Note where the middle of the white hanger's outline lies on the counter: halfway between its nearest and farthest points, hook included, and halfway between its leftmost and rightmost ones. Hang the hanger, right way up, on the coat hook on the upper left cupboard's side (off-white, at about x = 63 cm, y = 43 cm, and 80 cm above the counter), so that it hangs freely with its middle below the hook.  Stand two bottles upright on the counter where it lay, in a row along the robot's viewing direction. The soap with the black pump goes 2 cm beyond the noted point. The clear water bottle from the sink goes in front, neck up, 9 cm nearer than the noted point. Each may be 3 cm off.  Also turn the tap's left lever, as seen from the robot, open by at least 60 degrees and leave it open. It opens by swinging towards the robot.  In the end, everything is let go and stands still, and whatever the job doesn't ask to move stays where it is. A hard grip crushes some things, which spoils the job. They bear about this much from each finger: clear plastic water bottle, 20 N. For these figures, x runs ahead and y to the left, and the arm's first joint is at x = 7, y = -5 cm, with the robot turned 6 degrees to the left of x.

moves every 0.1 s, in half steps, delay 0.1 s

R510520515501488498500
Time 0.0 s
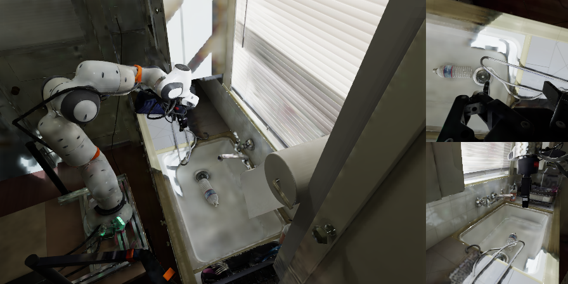C544 R453714500483599501448490585088e387610415

R522542531501476494500
R542578556503454490500
R557606578503438486500
R566626594503428486500
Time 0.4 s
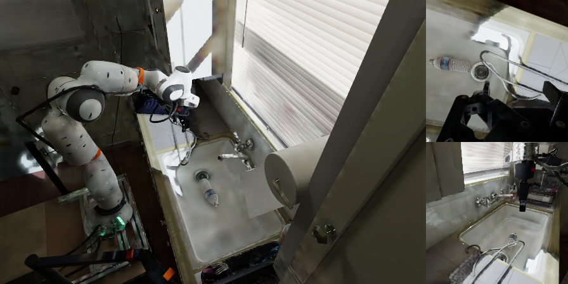C544 R455720504487599500438491578088e392611419

R574636605503424486500
R573640603503428486460
R569640598504434489460
R556640580503446490460
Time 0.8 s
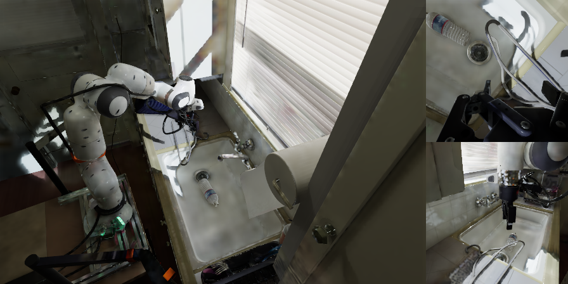C544 R464740515495600499414496551080e406617431

R547638568504458493460
R534622549503472495463
R526608535502480497473
R521566523500488496482
